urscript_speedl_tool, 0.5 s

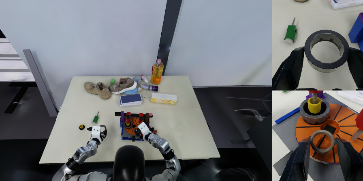R 36 871 408, -61 51 60, 70 0 72, 34. L -196 862 404, 11 46 88, 99 0 -12, 56. Camera 987, 2 75 66, 100 -3 0

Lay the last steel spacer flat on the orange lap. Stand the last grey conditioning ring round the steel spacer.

speedl(in_tool([-0.010, 0.001, 0.004, -0.02, 0.01, -0.03]), a=5) # right
rq_move(255) # right
speedl(in_tool([-0.001, 0.001, 0.000, 0.00, 0.00, 0.00]), a=5) # left
rq_move(212) # left
